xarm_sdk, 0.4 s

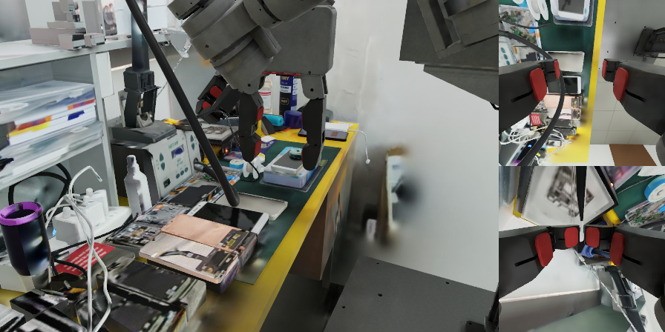R 636 -67 103, 42 51 -75, -78 63 -1, 2. L 290 155 132, -1 0 -100, -100 -8 1, 106. Camera -9 860 438, 43 -81 -39, -88 -47 0
right.set_servo_cartesian([635.6, -66.5, 103.3, -179.1, 41.8, -128.3])
right.set_gripper_position(18)
left.set_servo_cartesian([290.1, 154.7, 131.7, 179.4, -0.2, -85.5])
left.set_gripper_position(850)

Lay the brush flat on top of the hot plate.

right.set_servo_cartesian([643.6, -44.2, 104.1, -179.8, 42.1, -130.3])
right.set_gripper_position(0)
left.set_servo_cartesian([287.7, 152.9, 132.1, 179.5, -0.3, -85.6])
left.set_gripper_position(847)
